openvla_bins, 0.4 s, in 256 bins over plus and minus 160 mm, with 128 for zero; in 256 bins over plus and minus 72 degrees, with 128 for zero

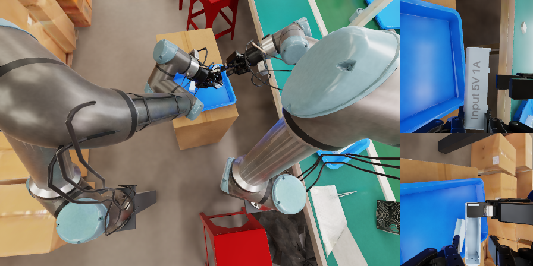R 115 -275 761, -77 24 58, -62 -15 -77, 44. L 82 -220 775, 66 13 74, 74 -27 -61, 27. Camera 764, 6 -28 -96

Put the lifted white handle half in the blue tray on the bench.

117 131 136 128 128 128 128 128 128 128 128 128 128 0
